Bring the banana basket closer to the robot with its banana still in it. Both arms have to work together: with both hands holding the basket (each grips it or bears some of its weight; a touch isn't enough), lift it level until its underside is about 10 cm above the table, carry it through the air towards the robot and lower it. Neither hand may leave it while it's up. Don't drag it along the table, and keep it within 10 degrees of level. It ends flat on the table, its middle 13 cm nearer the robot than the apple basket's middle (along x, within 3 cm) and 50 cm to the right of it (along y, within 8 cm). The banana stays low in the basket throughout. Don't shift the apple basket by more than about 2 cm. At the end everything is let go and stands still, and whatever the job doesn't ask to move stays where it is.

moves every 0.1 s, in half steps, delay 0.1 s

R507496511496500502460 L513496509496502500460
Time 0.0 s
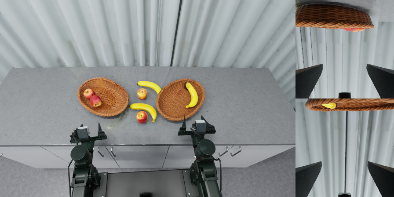C555 R555677345495502600400502495084 L426686340490510599401502490084

R512494523494498503460 L528494519490504497460
R520484544489496507473 L551484537484506496474
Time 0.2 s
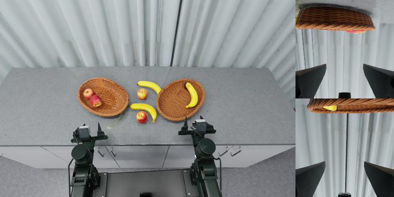C555 R556678346496505600400502496061 L428687341492513599400502492061

R525476557489494511493 L564474550482508494493
R535476574485494513500 L582474564479510492500
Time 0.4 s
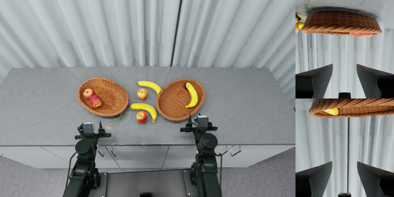C555 R560677352496512599400499496044 L436686346497523597400502497044

R538482582483494512500 L594478571475510490500
R544492587481494512500 L601488574471510489500
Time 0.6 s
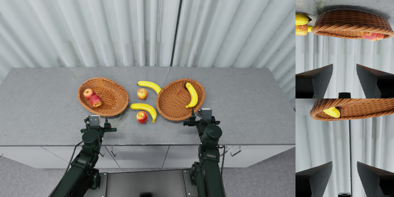C555 R563676357494517598400495495044 L442685351501529596400504500044

R544502587481494514500 L601496574469510489500
R544512587479494514500 L604508572467512489500
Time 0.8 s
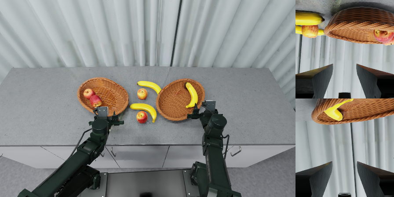C555 R568676365493524597401491495044 L452684358506538592400507503044

R544518585477494512500 L606514570467514491500
R544526583475494512500 L608520569465516491500
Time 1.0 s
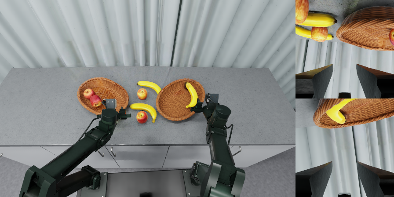C555 R572677374490531595401486494044 L462684365510547587401510506044

R543534580475494514500 L608524567463516490500
R541540580473494513500 L609530563461516490500
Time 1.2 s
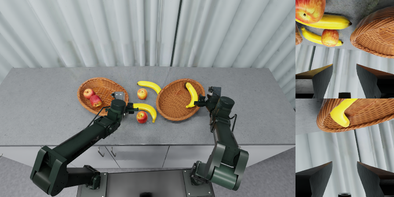C555 R578680384487540591402480495044 L474686374517559579402515511044

R541544578473494513500 L611534561461516490500
R539548578471494513500 L609540559461518490500
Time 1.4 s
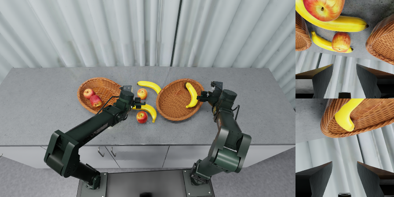C555 R582684392484547587403476495044 L485688381523567571403520513044

R537554576468494515500 L609544555459518492500
R528552567470494515500 L598544546461518492500
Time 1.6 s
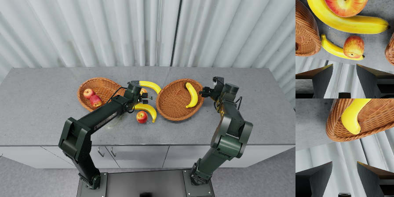C555 R586686398482552583404473496044 L492691386528572563404524515044

R523552556470494515500 L589544535462516494500
R514546544475494512500 L570542525466514495500
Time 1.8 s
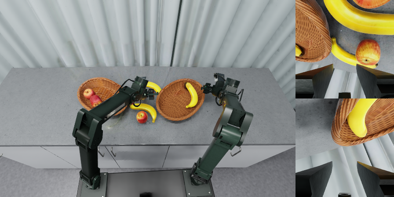C555 R589691405478558578405468497044 L501694391533578553406528517044

R511540535477494510500 L559538516470512495500
R504532524483496508500 L542532506478510498500
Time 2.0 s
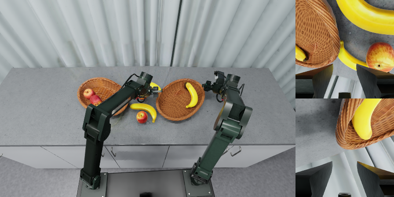C555 R591694409475563574406465499044 L508696394537581545407532518044

R500526516487496507500 L528526503484506500500
R497518508491498505500 L516520500490504501500
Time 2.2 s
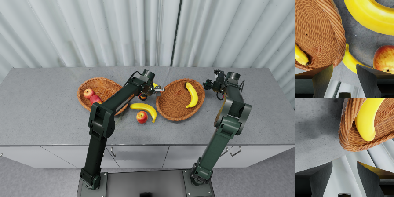C555 R592696411474566570407463500044 L511698395539583539408534519044

R496512502 L508516497494502501500
R494510501 L504514496
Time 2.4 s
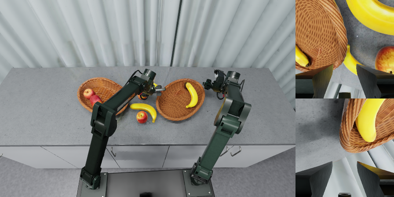C555 R592696412473567569407462500044 L512699396539584537408535519044

R496510502 L506512497
R496510502 L506512497
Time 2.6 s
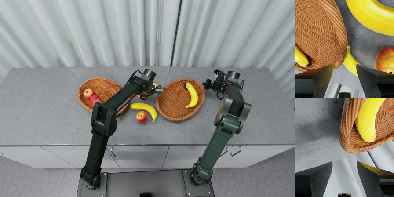C555 R592696412473567569407462500044 L512699395539584537408535518044

R496510502 L506512499
R496508502 L504510498
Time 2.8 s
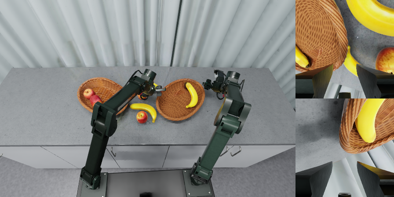C555 R592697412473567569408462500044 L512699395539585537408535518044

R498504502 L500506498
hold
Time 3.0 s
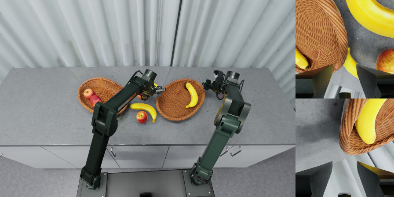C555 R591697412472568568408462500044 L513700395539585536408534518044

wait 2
R496514502 L506516499
R494526503 L514528499
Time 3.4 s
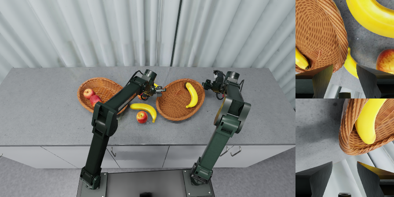C555 R591698412472567568408461500044 L513700395539585536408534518044

R488542503 L520542500
R486548503 L522550500
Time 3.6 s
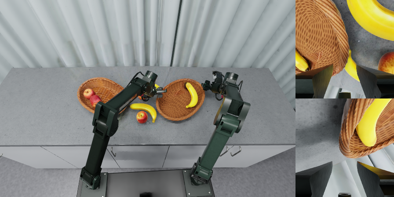C555 R590701412471567568408461499044 L514703395539585535408535519044

R488546503 L516546502
R490540503 L514540501
